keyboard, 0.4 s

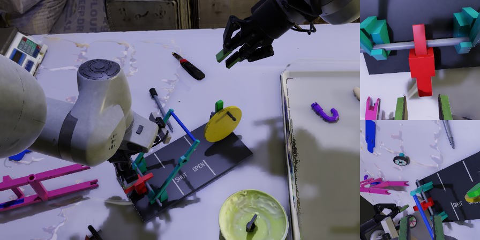R 52 567 627, -71 70 -3, 71 71 -1, 23. L -202 747 436, -8 100 -3, 49 2 -87, 33. Camera 846, -7 78 63, 100 9 0

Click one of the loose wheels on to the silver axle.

L> a35 r32 w45 k3 e21 l11 z8
